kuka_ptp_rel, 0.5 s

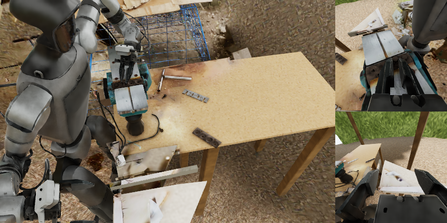R joints 15 -15 -72 -38 23 47 80, 168 -285 226, 90 36 -25, 36 -93 -5, 80. L joints -38 113 -96 -6 -52 -62 -51, 106 180 162, 1 -88 -48, -100 -1 0, 12. Camera 394 -490 849, -12 62 -77, 98 18 -1

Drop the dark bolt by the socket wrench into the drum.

L: PTP_REL {A1 0.24, A2 -1.41, A3 -0.41, A4 1.10, A5 1.15, A6 -0.32, A7 1.43}
L: GRIP(0.0)
